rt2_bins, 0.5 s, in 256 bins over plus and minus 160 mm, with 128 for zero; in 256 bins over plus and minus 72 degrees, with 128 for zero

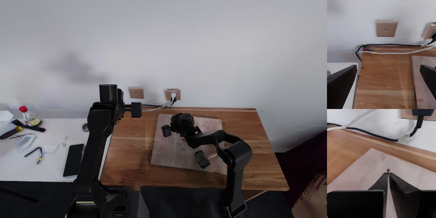R 432 4 50, 77 42 -48, 46 -89 -3, 1. L 348 235 276, 76 0 -66, 0 -100 1, 86. Camera -118 47 838, 63 1 -77, 2 -100 0

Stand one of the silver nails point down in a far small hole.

0 129 129 118 128 124 129 255 128 128 128 128 128 128 0
